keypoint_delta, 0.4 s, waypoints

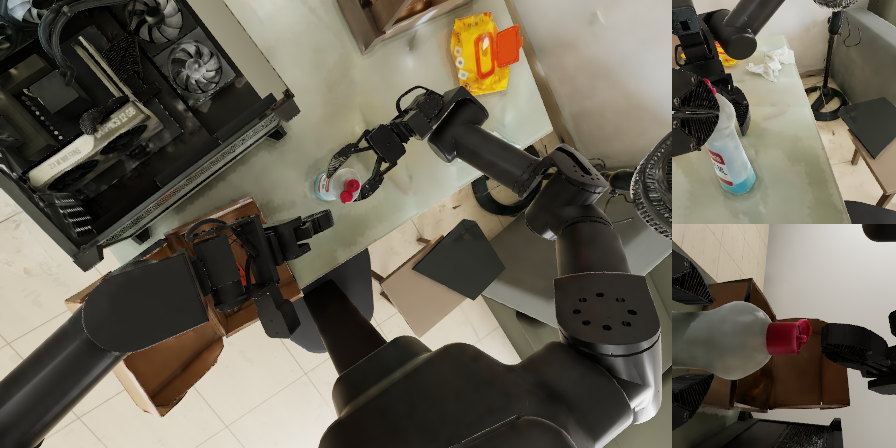R 184 724 5, -71 17 -69, -70 0 71, 63. L 127 606 -51, 69 70 19, -66 72 -21, 0. Camera 870, 23 97 -10, 97 -24 0

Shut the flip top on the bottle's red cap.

R500500500487500513513500487 L504505503500500498500500497
